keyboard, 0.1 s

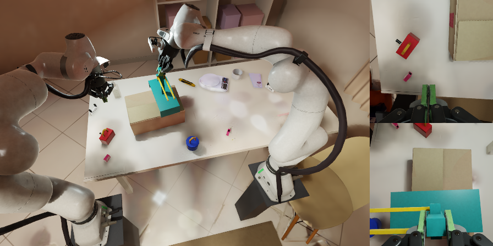R -129 683 825, -47 87 -13, -36 -5 93, 23. L -405 749 691, -1 100 0, 95 1 32, 0. Camera 1084, 0 81 59, 100 0 0

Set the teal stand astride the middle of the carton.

R> a7 s1 x23
